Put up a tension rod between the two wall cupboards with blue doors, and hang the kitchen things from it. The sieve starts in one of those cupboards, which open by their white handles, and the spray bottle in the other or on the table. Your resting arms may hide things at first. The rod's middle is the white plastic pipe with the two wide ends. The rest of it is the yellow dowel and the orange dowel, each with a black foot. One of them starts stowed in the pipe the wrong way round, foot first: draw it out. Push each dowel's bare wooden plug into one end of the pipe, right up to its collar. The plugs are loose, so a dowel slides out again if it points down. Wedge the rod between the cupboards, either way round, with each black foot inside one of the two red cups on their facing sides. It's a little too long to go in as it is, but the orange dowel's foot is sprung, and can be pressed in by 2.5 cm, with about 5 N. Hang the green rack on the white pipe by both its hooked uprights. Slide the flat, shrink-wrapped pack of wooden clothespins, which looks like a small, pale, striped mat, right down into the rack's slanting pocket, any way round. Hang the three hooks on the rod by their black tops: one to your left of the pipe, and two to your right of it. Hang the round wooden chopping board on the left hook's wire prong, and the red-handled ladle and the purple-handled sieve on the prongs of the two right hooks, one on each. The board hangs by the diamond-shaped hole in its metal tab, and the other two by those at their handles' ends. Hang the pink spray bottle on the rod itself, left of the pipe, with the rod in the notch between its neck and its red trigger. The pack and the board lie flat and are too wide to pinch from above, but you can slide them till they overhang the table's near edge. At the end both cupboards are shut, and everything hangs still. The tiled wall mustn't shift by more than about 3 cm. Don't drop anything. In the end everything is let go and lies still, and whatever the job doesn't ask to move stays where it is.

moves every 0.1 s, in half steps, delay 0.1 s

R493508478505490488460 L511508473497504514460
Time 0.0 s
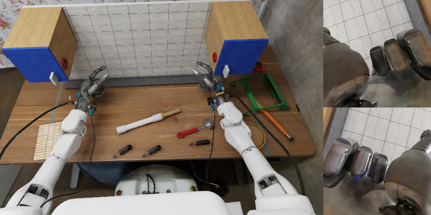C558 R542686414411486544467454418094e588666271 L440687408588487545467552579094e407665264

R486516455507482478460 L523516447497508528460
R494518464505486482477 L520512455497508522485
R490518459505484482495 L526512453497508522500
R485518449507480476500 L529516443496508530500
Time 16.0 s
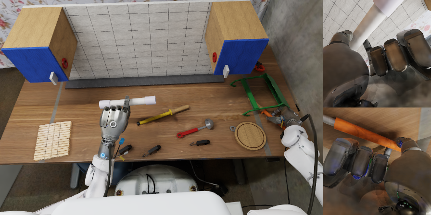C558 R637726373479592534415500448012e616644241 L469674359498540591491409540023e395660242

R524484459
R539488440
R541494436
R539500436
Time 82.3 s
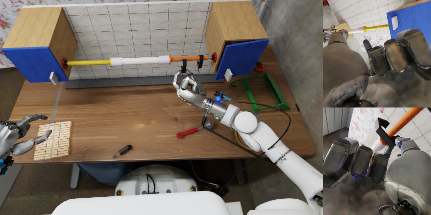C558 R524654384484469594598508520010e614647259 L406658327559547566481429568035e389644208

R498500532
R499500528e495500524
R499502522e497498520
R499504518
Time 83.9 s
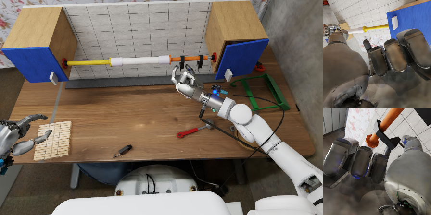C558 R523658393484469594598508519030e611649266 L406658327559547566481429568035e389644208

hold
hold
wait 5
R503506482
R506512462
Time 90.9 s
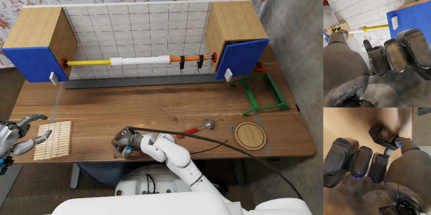C558 R456724326482598488556500417010e560677250 L406658327559547566481429568036e389644208

R502502498500498498492
R500482498
R500462498
R496434502
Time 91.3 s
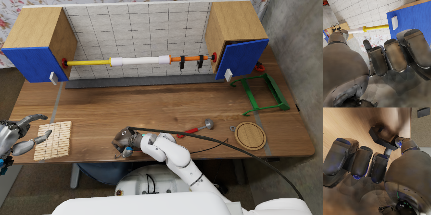C558 R457723325484598488556499417010e560677250 L406658327559547566481429568036e389644208

R496420506
R496444508
R496476508
R498496504
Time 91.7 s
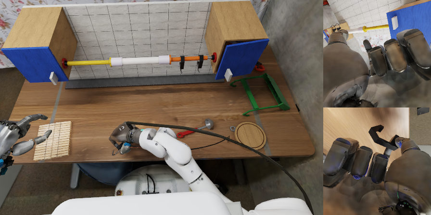C558 R457713326483598488557500418010e559677251 L406658327559547566481429568036e389644208

R498496502
R498496502
R498496502
R500496502
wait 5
R489474523514496497492
R476448547528492493492
R465428556536488492492
R463428554536486492492
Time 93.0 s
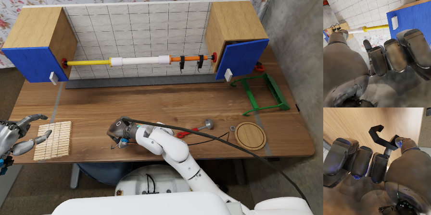C558 R454706332487599500559508420010e557676256 L406658327559547566481429568036e389644208

R465432550535486490492
R467436550537486490492
R467440548537486490492
R470444546535488490492
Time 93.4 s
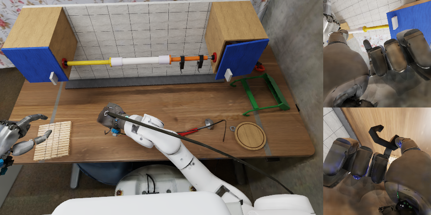C558 R449693343493597525567523429010e554674267 L406658327559547566481429568036e389644208

R470444542535488490492
R470446541537486490492
R472450539537486490492
R476454537535486490492
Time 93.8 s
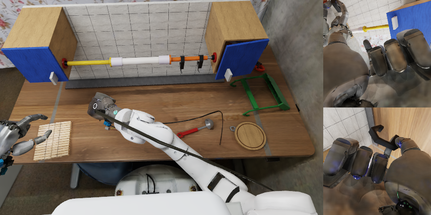C558 R442680354497586551575536444010e553671278 L406658327559547566481429568036e389644208

R476458535535486488492
R478458535535486488492
R476462531535486488492
R478462531535488486492
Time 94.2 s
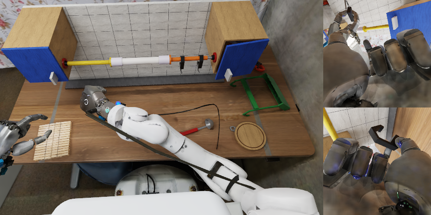C558 R438671361497571570582542461010e553666287 L406658327559547566481429568036e389644208

R479466527533488486492e510472549
R479466525533486486492e514470547
R483470525535486486492
R483472523535486486492
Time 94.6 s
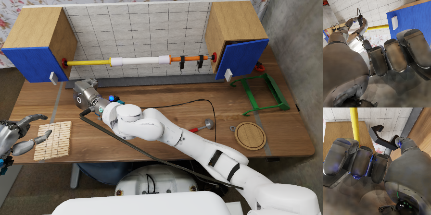C558 R434663367496552585588542478010e555661295 L406658327559547566481429568036e389644208

R483478521533486484492
R485480521533486484492
R487484519533488484492
R487490519533488484492
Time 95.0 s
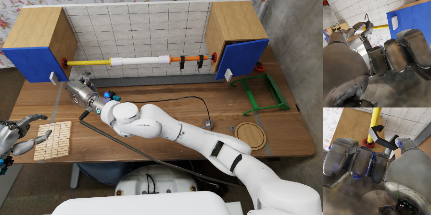C558 R431657371493531595593535496010e557656301 L406658327559547566481429568036e389644208

R487496517531486484492
R491500516529488483492
R495504512519494489492
R496506508517494489492
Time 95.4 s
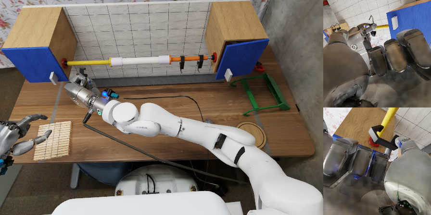C558 R429655374488513598596526509010e559652306 L406658327559547566481429568036e389644208

R495506512523492487492
R497508512521492487492
R495512512521492487492
R495508512523490485492
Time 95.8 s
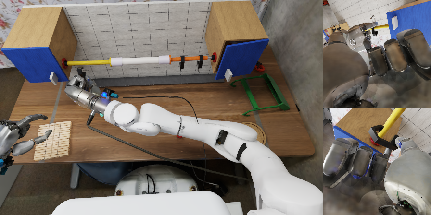C558 R428655376483501599597518516010e561650308 L406658327559547566481429568036e389644208

R497510512519492487492
R502508508508498492492
R500508502
R500506500
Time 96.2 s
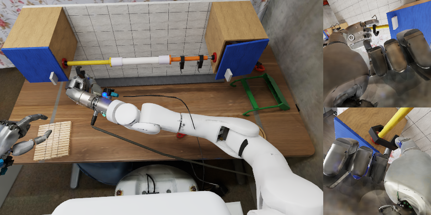C558 R427655378479492598597510521010e562647310 L406658327559547566481429568036e389644208

hold
R502504500
R502504500
R502504500
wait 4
R498498508
R495496516
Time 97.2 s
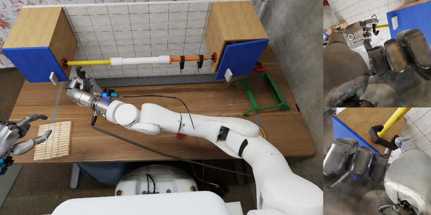C558 R427656378479492598597509521010e561647311 L406658327559547566481429568036e389644208

R495492526
R496486532
R498486530
R499488528
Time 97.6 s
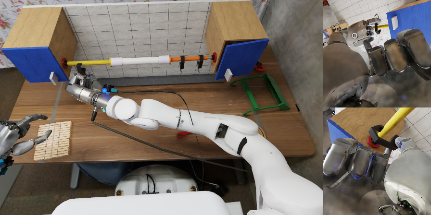C558 R427655383480492598597509521010e560645312 L406658327559547566481429568036e389644208

R497492522
R497494520
R497500516
R497504514
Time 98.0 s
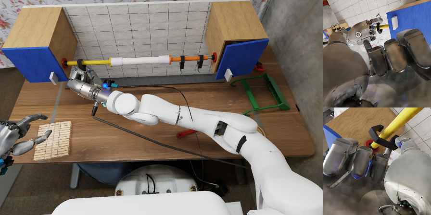C558 R427655387479492598597509521010e559644313 L406658327559547566481429568036e389644208

R497504510
R498506506
R496508506
R496512506
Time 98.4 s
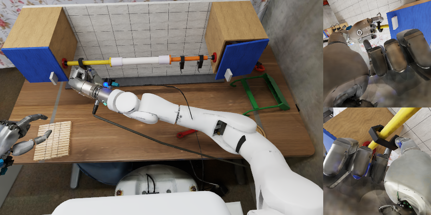C558 R427656389480492598597509521010e559644313 L406658327559547566481429568036e389644208

R496508502
R498504498
R498500498500500502527
R498500498500500502527
